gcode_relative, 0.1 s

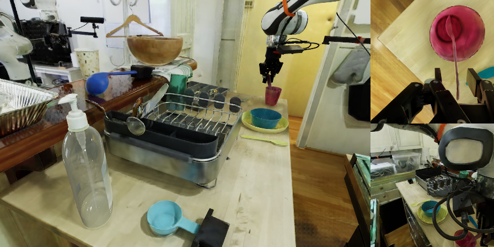R 441 -538 113, 0 0 -100, 64 77 0, 36. Camera 392 585 378, 37 -81 -45, -91 -42 2

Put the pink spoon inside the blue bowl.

G91 G1 X0.3 Y-0.3 Z-0.1 A-0.2 B0.0 C0.0 S0.0
